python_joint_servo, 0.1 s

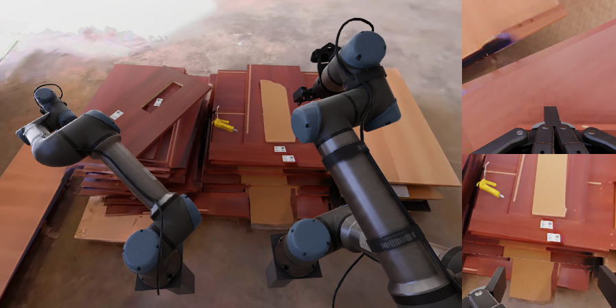R joints -72 -54 -112 -76 82 14, 376 -305 642, 46 0 -89, 2 -100 1, 88. L joints -44 -156 -47 -52 92 -7, 724 817 180, 15 20 -97, 79 -61 0, 0. Camera -198 -14 1201, 57 -2 -82, -6 -100 -2
right.servo_j([-1.256, -0.949, -1.963, -1.334, 1.435, 0.240])
right.gripper.move(0.088)
left.servo_j([-0.770, -2.730, -0.817, -0.915, 1.604, -0.125])
left.gripper.move(0.000)

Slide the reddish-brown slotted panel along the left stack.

left.servo_j([-0.768, -2.725, -0.824, -0.934, 1.604, -0.134])
